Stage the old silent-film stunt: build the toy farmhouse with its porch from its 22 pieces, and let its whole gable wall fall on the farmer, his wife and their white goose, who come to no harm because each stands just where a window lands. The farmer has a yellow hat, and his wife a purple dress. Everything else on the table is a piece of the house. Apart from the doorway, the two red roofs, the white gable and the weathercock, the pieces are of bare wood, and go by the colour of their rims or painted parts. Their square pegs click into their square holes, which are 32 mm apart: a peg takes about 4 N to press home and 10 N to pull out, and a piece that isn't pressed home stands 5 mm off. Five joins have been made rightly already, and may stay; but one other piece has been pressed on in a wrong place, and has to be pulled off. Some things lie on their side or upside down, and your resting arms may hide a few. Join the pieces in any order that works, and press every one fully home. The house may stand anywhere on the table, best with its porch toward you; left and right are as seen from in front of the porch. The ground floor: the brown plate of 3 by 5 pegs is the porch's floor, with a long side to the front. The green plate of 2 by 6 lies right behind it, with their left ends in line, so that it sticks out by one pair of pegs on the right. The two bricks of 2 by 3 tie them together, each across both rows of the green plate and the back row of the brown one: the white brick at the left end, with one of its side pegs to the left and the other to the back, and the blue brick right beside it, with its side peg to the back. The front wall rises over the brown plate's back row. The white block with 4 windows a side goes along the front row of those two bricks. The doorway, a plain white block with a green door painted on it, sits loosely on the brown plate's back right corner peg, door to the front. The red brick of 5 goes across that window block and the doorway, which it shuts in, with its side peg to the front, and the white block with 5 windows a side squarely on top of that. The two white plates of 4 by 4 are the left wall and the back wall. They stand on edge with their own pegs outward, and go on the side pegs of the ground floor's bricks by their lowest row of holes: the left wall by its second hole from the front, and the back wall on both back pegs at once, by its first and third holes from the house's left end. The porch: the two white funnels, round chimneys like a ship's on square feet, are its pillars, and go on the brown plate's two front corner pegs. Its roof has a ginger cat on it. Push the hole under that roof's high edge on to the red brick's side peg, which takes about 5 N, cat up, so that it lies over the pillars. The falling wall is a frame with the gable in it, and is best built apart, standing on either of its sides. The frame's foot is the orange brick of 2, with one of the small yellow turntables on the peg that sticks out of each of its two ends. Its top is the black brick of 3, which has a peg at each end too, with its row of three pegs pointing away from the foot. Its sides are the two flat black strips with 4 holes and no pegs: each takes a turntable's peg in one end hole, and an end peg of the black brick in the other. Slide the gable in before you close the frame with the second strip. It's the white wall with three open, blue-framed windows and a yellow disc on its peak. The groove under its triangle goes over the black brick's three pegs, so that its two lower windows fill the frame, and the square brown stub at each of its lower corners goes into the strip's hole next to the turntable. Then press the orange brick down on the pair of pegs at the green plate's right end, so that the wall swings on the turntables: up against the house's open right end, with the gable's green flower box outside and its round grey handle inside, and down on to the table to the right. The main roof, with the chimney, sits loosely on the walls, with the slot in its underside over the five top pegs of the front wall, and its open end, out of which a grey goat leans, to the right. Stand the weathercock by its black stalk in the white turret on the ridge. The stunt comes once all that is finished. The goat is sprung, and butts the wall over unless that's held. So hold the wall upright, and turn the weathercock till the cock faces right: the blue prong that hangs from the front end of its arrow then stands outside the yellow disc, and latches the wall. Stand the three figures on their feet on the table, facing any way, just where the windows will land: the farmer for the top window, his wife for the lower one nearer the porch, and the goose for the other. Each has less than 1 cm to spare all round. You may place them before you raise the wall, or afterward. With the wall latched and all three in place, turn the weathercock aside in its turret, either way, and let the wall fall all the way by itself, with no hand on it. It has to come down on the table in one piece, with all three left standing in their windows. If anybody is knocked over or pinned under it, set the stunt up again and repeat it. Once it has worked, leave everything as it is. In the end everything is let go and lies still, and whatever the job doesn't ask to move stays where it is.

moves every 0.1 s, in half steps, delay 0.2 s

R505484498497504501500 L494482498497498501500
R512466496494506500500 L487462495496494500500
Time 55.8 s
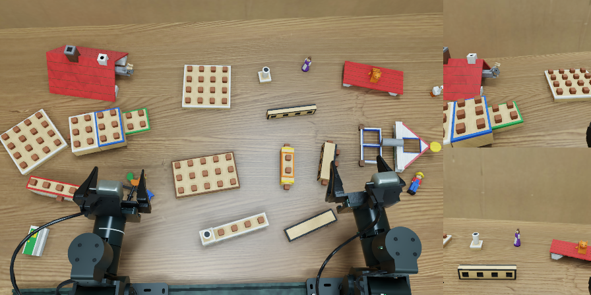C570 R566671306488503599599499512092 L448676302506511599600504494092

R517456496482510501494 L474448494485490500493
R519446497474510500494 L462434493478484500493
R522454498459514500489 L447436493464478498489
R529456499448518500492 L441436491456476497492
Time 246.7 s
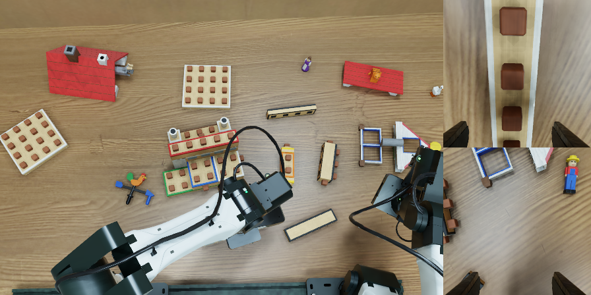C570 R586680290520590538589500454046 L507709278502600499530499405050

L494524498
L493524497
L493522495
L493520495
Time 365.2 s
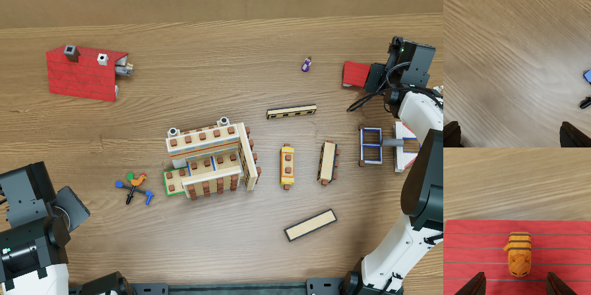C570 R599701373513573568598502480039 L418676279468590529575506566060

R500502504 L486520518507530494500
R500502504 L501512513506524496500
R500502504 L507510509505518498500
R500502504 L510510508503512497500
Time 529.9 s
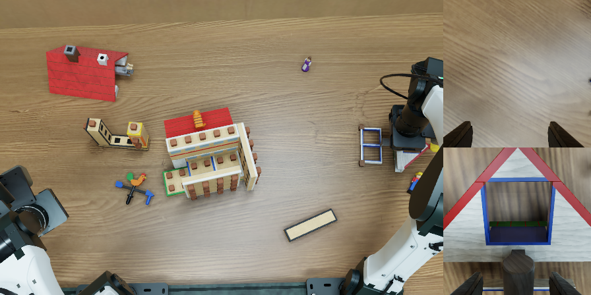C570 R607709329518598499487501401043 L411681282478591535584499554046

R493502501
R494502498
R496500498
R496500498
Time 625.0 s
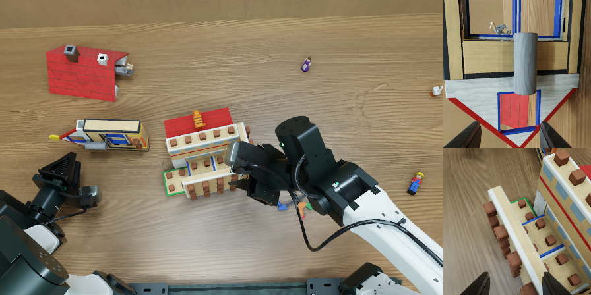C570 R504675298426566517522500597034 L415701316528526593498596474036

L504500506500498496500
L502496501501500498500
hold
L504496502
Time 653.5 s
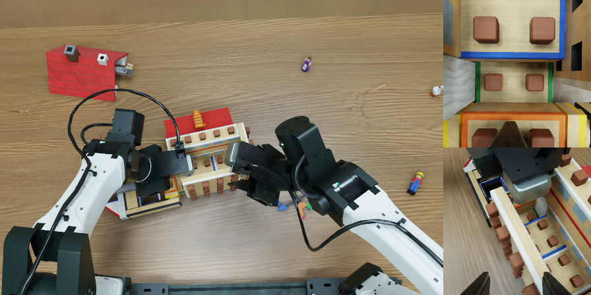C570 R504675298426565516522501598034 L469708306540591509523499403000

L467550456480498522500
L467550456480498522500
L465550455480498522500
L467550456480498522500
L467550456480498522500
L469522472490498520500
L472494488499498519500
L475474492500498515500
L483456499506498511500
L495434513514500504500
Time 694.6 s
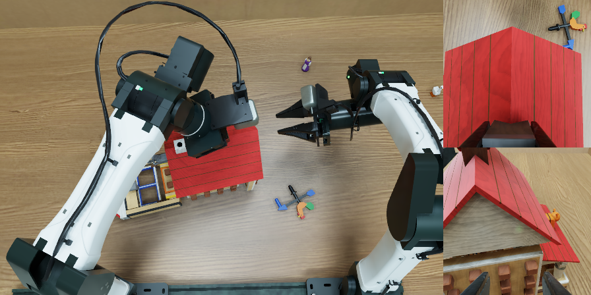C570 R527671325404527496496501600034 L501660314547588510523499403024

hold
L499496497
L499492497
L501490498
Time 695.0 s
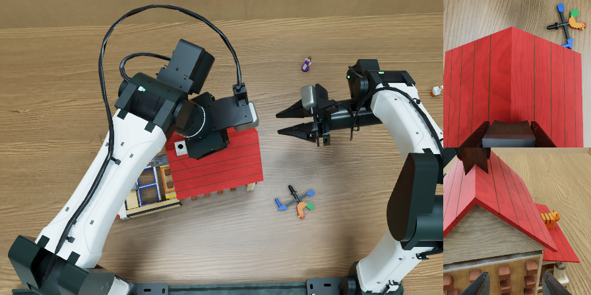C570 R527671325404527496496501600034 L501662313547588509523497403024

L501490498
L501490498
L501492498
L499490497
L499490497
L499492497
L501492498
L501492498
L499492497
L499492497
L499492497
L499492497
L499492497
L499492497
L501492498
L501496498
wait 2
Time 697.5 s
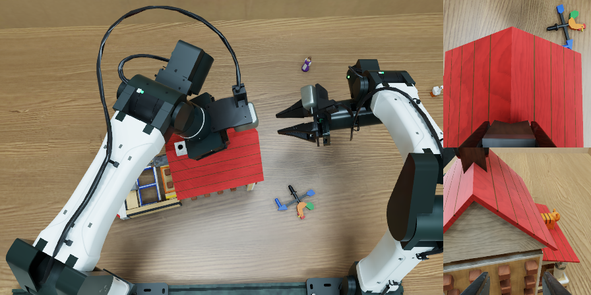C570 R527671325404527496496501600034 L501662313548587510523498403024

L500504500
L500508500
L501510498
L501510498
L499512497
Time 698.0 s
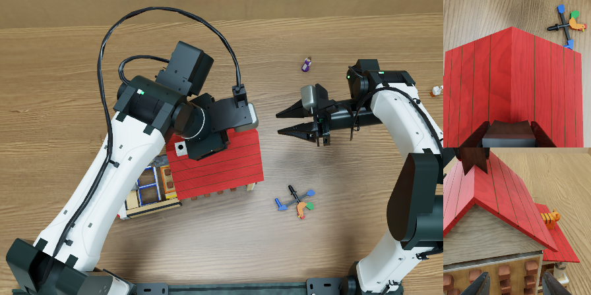C570 R527671325404527496496501600034 L501662313548587510523498403024

L498514499
L500518500
L500522500
L502520501
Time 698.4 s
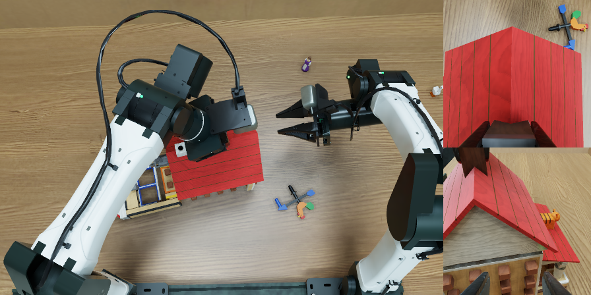C570 R527671325404527496496501600034 L501663313549587511523500403024

L502516501
L502510501
L502510501
L502512501
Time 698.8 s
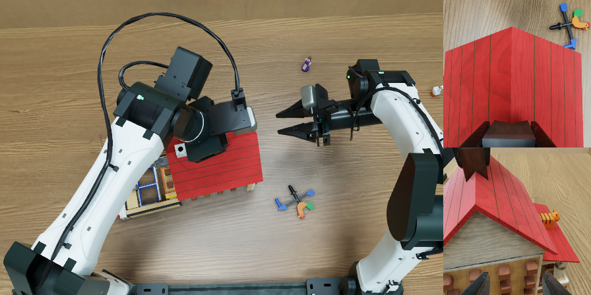C570 R527671325404527496496501600034 L500664313548587511523500403024

L502510501
L502510501
L502510501
L502510501
L502510501
L502510501
L502510501
L502510501
L502510501
L500508500
L500506500
L500506500
L500506500
L500506500
L500506500
L501506498
L503506499
L500506500
L500506500
L500506500
L501504498498500499516
L501506498498500499516
L501506498497500501513
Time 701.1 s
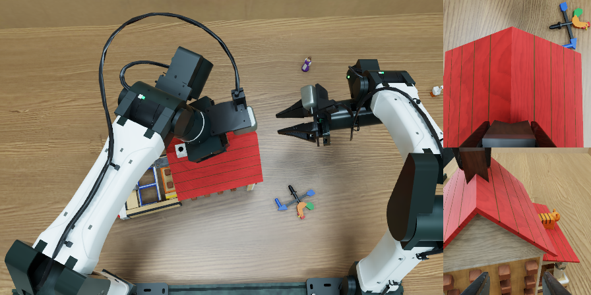C570 R527671325404527496496501600034 L501665313548587511523499403024

L498506504
L496504505
L496502505
L497498503
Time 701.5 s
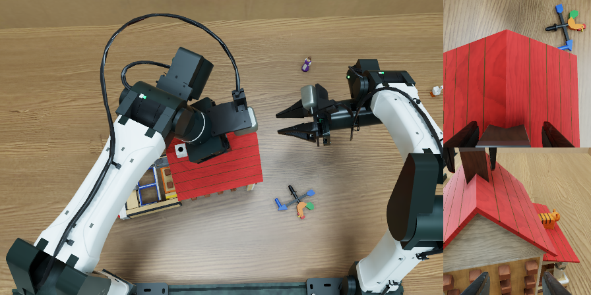C570 R527671325404527496496501600034 L501665313549587509522497403038

L495498502
L494498504
L494498504
L494498504
L497498503
L497498503
L494498504
L494498504
L494498504
L497498503
L496498505
L494498504
L494498504
L494498504
L497498503
L497498503
L494498504
L494498504
L494498504
L497498503
R510488498500504496500 L491464501511500500500
R520478493501508492500 L486430496519500497500
R530484485491516481500 L480416496519498495500
R537500479478522474500 L474410496519498495500
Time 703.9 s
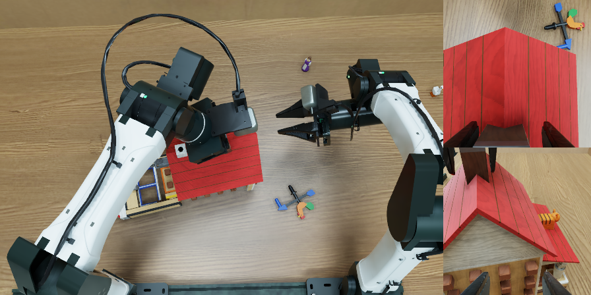C570 R527670324404528496496500600034 L501665312549587508522496403038

R551520471462532462500 L472402488516488498500
R559532468449540455500 L476396484513482501500
R569538466445550449500 L490398483504468500500
R572540467445556449500 L498406488496456498500
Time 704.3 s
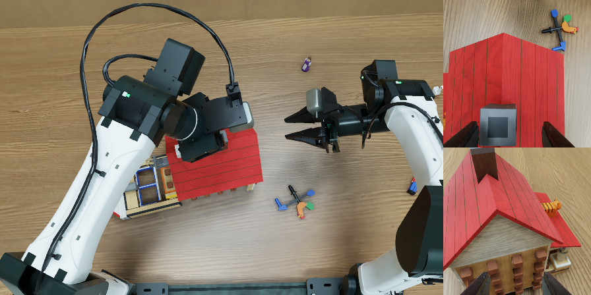C570 R531667320407537502503503600034 L499656311550586511524498403038

R579542468447564450500 L515416485489442495500
R582544469448568452500 L525424487483430493500
R586542471451574456500 L534448492475420492500
R590540472455578457500 L538464498474414489500
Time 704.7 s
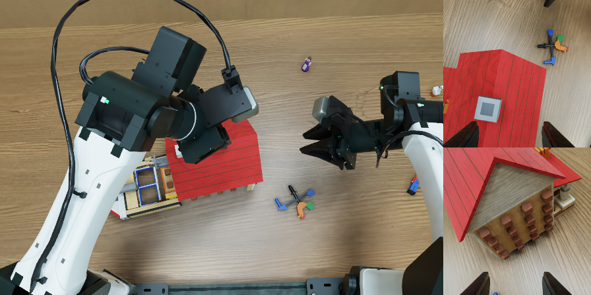C570 R541670313422562513532522592034 L500639306550585517542494409038

R592538471461582460500 L544480508471410486494
R594536472466586462500 L551486513470406483494
R595534470471588466500 L553488513471404481494
R595530470474592470500 L554488510472404478500
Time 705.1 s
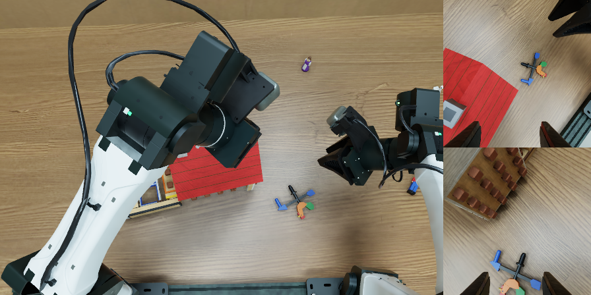C570 R552674307443579524566526570034 L510634303548585522570478432034

R596526468477592471500 L553492507472406478500
R597524469481594473500 L553494507472408478500
R598522467487596475500 L553514513476416484495
R597518465492596477500 L551532517478424491495
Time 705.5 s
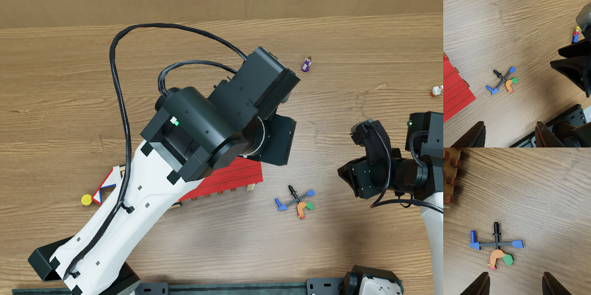C570 R562676302465588533589521540034 L520634302547585525586463465030

R585514468495584481500 L536548522483440499500
R574510474498570484500 L523556523489454506500
R565512479497560486500 L515560521491466511500
R560510480498556488500 L512568518491472516500
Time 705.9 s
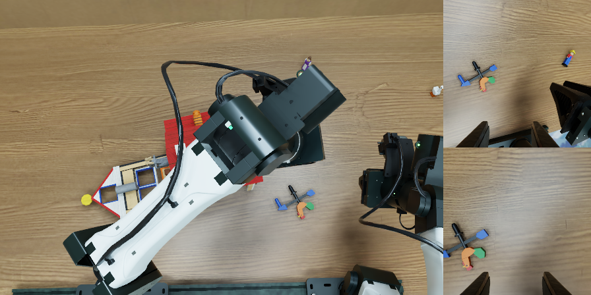C570 R573678296490591541599511500034 L531640301542587526590456501026

R559508477501558487500 L522594520489474521500
R562506476504560486500 L528612521487474525500
R555506477503552488500 L530626517488474528500
R549506481499544491500 L526630515490474528500
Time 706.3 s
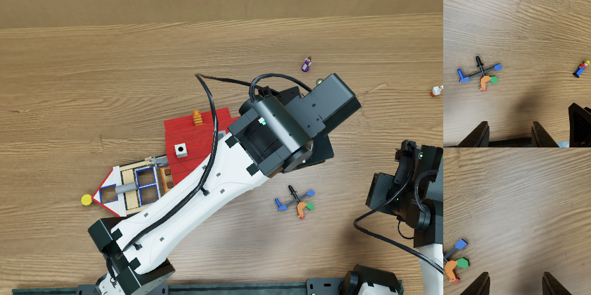C570 R580678293506590543596506473034 L535653303533592522591463519026

R534514491492530492500 L520628510492474529500
R523524497486518496500 L514626508492472529500
R518520499488512497500 L509628504494472530500
R516516498491510496500 L504630500496474531500
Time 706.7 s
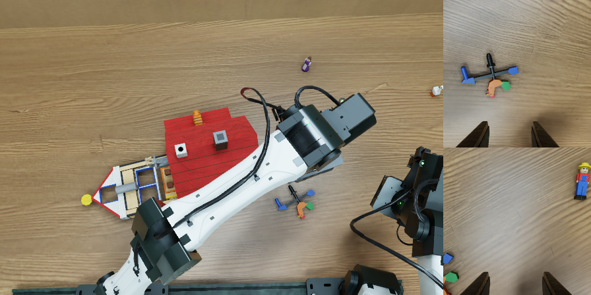C570 R584678291515589543591504459034 L541672303520597515592476530026

R516512498493508495500 L498622499499476528500
R516510498493508495500 L494614500500480526500
R515510500493508495500 L490590502504484521500
R515508500493508495500 L490572504506488518500
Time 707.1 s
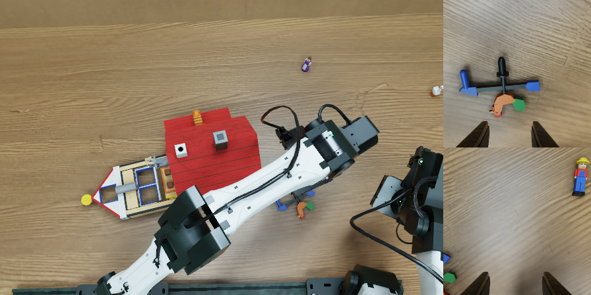C570 R585679291516590541590504457034 L543696301504600507590494543026

R515508500495508496500 L489546506509492515500
R513508499495508496500 L490528509511494511500
R513508499495508496500 L488518512508498508500
R513508499495508496500 L487514516504500506500
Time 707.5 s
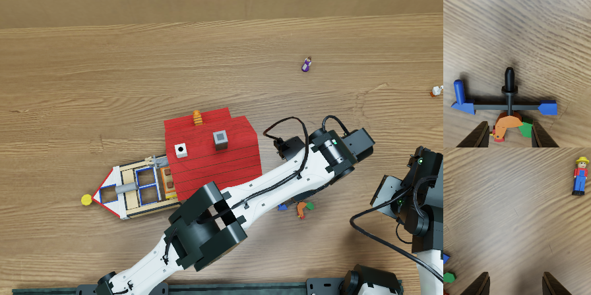C570 R585679291516590541590504457034 L543706300498600505588500548026

R513508499495508496500 L488510514504500506500
R513508499495508496500 L489508511504502506500
R512508498495506496500 L489510511504502506500
R512506498495504496500 L489508511504502506500
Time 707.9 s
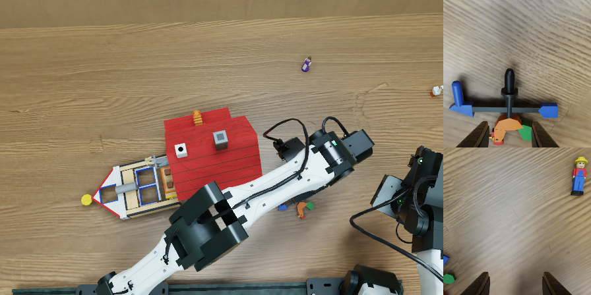C570 R585679291517590541590503456034 L543707300498600505588500548026

R512506498495504496500 L489508511504502506500
R509506499495504496500 L489508511504502506500
R509506499495504496500 L489508511506502507500
R509506499495504496500 L489508511506502507500
R509506499497504497500 L489508511506502507500
R509506499 L489510511506502507500
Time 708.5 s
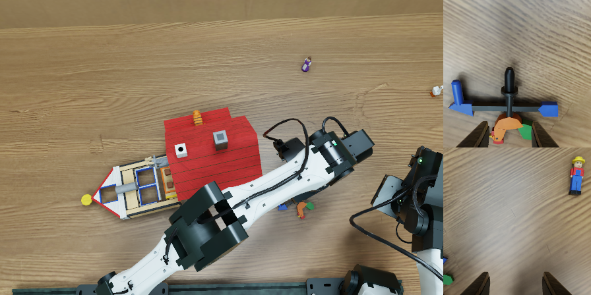C570 R585679290517590540589503455034 L543707300498600504588500548026

R509506499 L489508511506502507500
R509506499 L489508511506502507500
R509506499 L490508513506502507500
R507506499 L490508513506500507500
R507504499 L490508513506500507500
R509504499 L491506511506500507500
R509504499496504498500 L490504513507500505500
R507504499 L492502514507500505500
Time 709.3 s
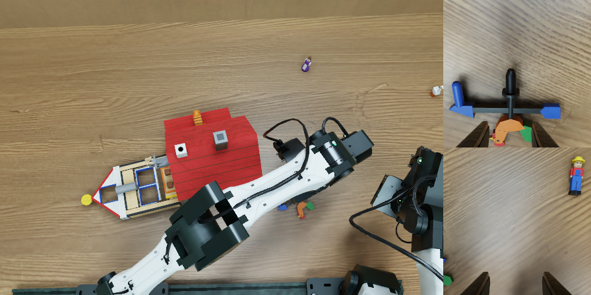C570 R585680291518590540589503455034 L543708300497600504588500548026

R507504499 L490502513507500505500
R509504499 L490502513507500505500
R509504499 L490502513507500505500
R507504499 L491502511507500505500
R507504499 L491502511507500505500
R507504499 L491502511505500504500
R509504499 L491502511505500504500
R509504499 L496492514506500502500
R507504499 L502480516508500501500
R507504499 L498496514507500503500
R507504499 L493514512505500504500
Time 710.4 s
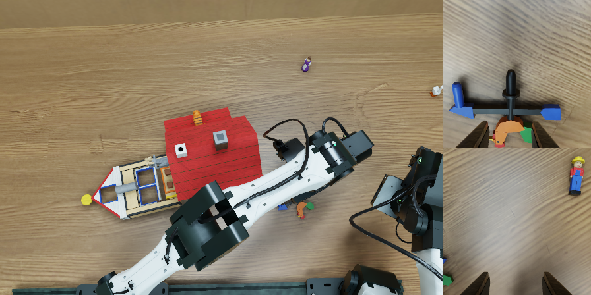C570 R585680291518590540589503455034 L543708300497600504588500548026

R507504499 L489532511505500504500
R507504499 L486544512504500506500
R507504499 L486534512504500506500
R509504499 L488528512504502506500
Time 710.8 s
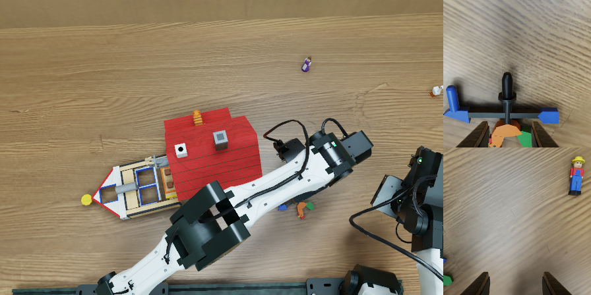C570 R585680291518590540589503455034 L543710300498600505588500548026

R509504499 L488528512504502506500
R507504499 L489530511504502506500
R507502499 L487530510504500506500
R507502499 L487526510504500506500
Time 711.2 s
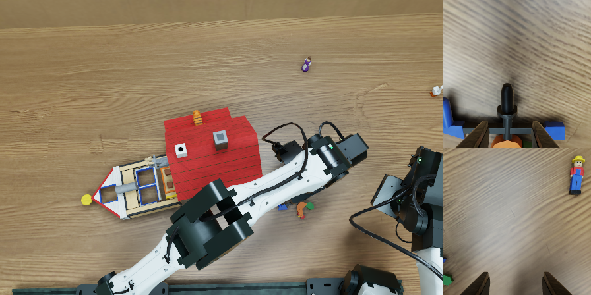C570 R585680291517590540589503455034 L543714301498600505588500548026

R507502499 L486524512504500506500
R507502499 L488524512504500506500
R506502500 L488522512504500506500
R506502500 L489516511504500506500
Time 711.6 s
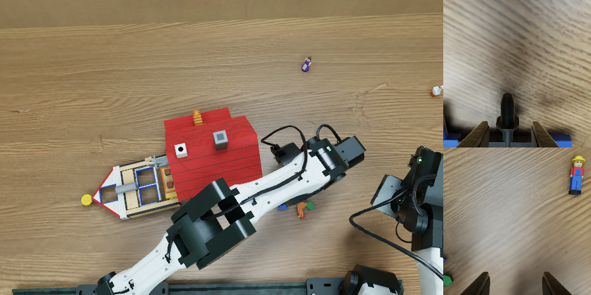C570 R585680291517590540589503455034 L543717301498600505588500548026

R507502499 L489512511504500506500
R507500499 L489508511505500504500
R506500500 L489508511505500504500
R504500500 L489506511505500504500
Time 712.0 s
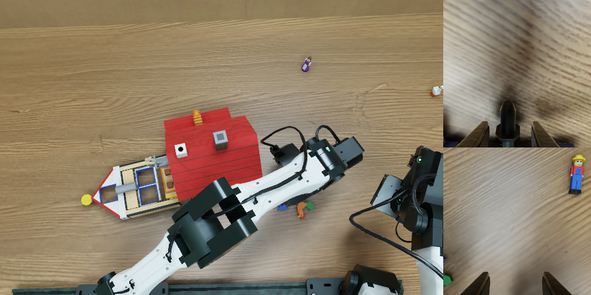C570 R586680291517590539589502455034 L543718301497600504588500548026

R507500499 L491502511505502504500
R507500499 L493502512505502504500
R504500500 L494502510
R504500500 L494502508
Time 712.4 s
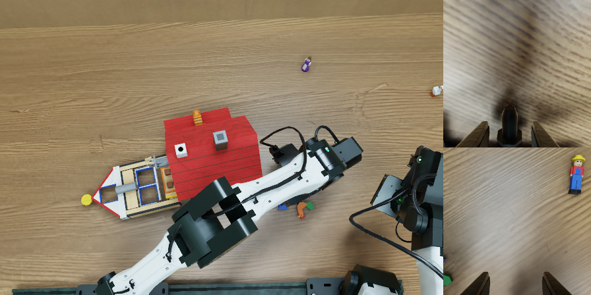C570 R586680291517590539589502455034 L542719301497600505588501548026

R506500500 L495502507
R507500499 L495502507
R507500499 L495502507
R504500500 L495502507
R504500500 L495502507
R504500500 L495502507
R507500499 L496502505
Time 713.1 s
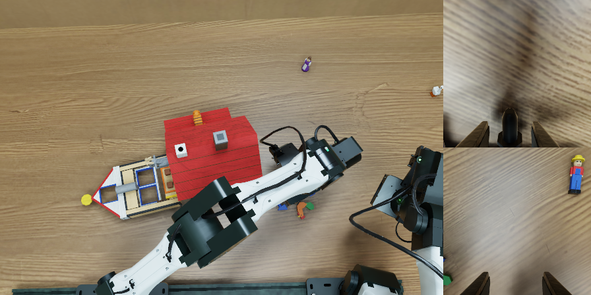C570 R586680291518590539589502455034 L542719301496600505588501548026

R507500499 L496502505
R504500500 L496502505
R504500500 L496502505
R506500500 L496502505
R507500499 L497502503
R506500500
R504500500
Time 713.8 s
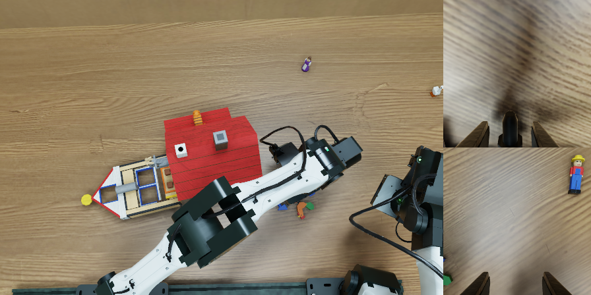C570 R586680291518590539589502455034 L542719302496600506588501547026

R504500500
R504500500
R507500499 L500502500500500500474
R507500499 L500502500500500500474
R504500500 L500502500500500500493
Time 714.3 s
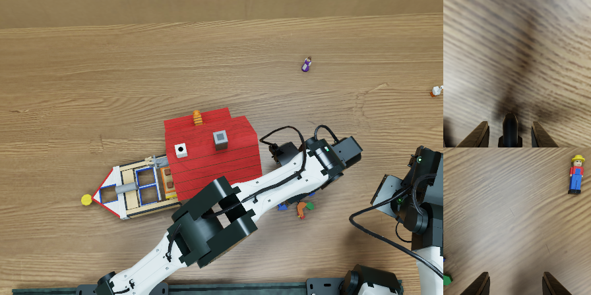C570 R586680291518590539589502455034 L542719302495600507588501547017

R504500500 L500502500500500500493
R504500500 L500502500500498500493
R504500500
R504500500
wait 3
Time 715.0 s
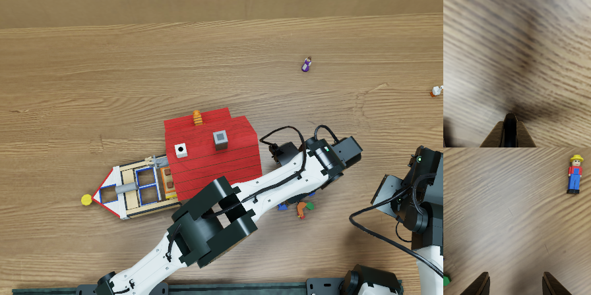C570 R586680290518590539589502455034 L542719302495600507588501547008

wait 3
L508464506504500495493
L520426510507500488493
L524410510503506482493
L527396509499510476493
R496478505502492494500 L529382499491522466493
R494456508502484490500 L537362494484532456493
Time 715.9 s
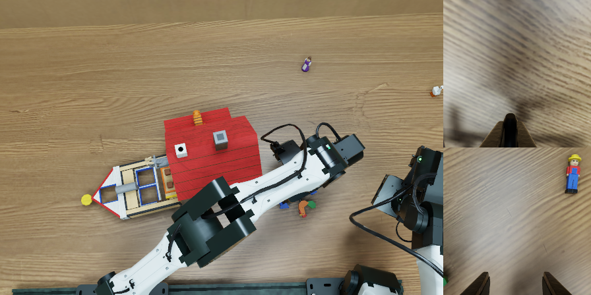C570 R586680290519590538589501454034 L542716303496600507588500547008

R485434511502470486500 L547344487479544441493
R475426513500458480500 L555338482477554430493
R466416509496442474500 L552338474478560424493
R460404507493432469500 L550336469479564420493
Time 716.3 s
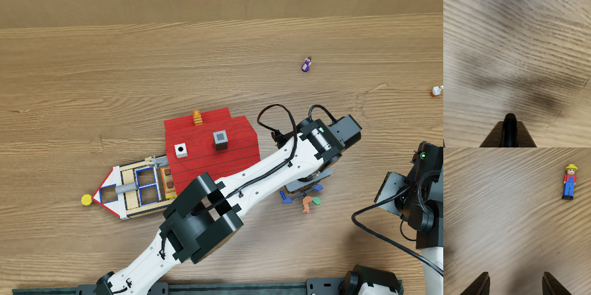C570 R585674291519590540591498460034 L544706304510599496592492538008

R459396505495424465500 L544330467485564416493
R458394502497422462500 L542320468491564412493
R458408496495420459500 L533308468497562408493
R460420492495420459500 L527300468503560404493
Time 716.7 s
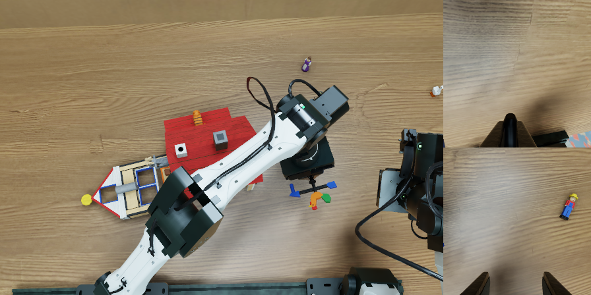C570 R579658291517589543598485492034 L549693303536590477593467518008

R466436482503422458500 L520308467507552410493
R470442474508422460500 L515318465509546417493
R473476471503422458500 L510344465509538432493
R476502475497422455500 L507364468511530444493
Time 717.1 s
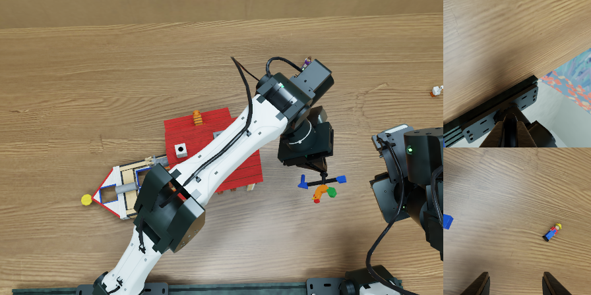C570 R571646290515586548589467531034 L551676302559572463578437500008

R476512479496422453500 L507418477504520460493
R476516479497422451500 L508466482497514475493
R476512484499422452500 L504472484497510481493
R479510483500424452500 L504472484497508486493
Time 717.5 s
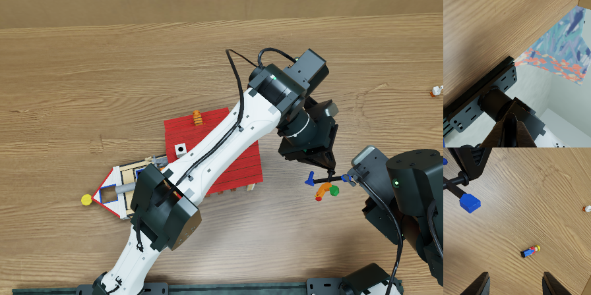C570 R567644286511583555566452558034 L552668301566562457566425493008

R479508483503424451495 L504468486499506487493
R479508483505424452495 L503468488499506487493
R482508482507424451500 L503468488499506487493
R484508482510424450500 L503468488499506487493
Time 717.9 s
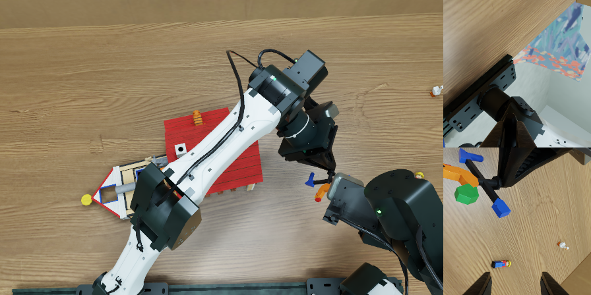C570 R561645284505580560522440577031 L552668300566560456564424492008

R484506482512424451500 L503468488499506487493
R485506485515426450500 L503468488499506487493
R481510488517428453500 L503470488498504488493
R480512490519432456500 L501474492499504491493
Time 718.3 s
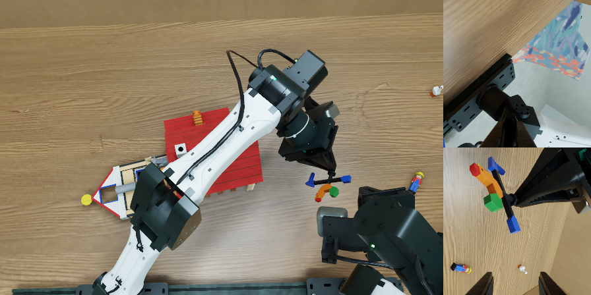C570 R556645281496576565479435573030 L553668300567559455563423492008

R479522493515440463500 L500478494500502494493
R476532494512448470500 L500480496
R487538499507462477500 L499482497
R494538504506474481500 L499482497
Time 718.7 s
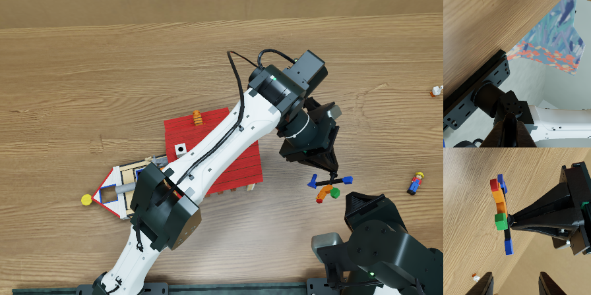C570 R552647280487571569446436556030 L553667299568557453561421492008

R498532504502482486500 L499482497
R496528498498486488500 L499482497
R491522501498490488500 L499482497
R488520504496494488500 L499482497
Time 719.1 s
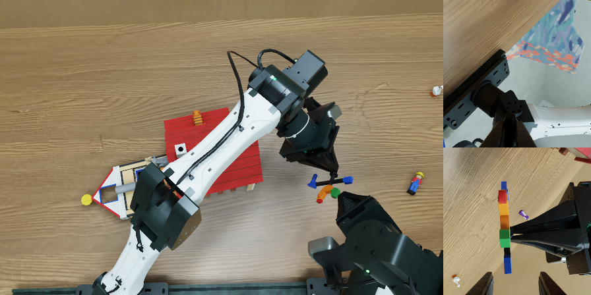C570 R551651281485569571438438547030 L553667299568557453561421492008

R488516504498496490500 L498484499
R490514502498496490500 L498484499
R494512500498496495500 L498484499
R496510500500496496500 L498484499
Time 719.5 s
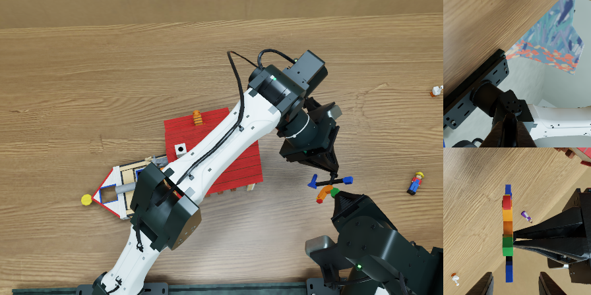C570 R551652282487570570435441547030 L553667299568556453560421492008

R496510500500496496500 L500484500
R496510498500496496500 L500484500
R496510498500496496500 L500484500
R496510498500496496500 L500484500
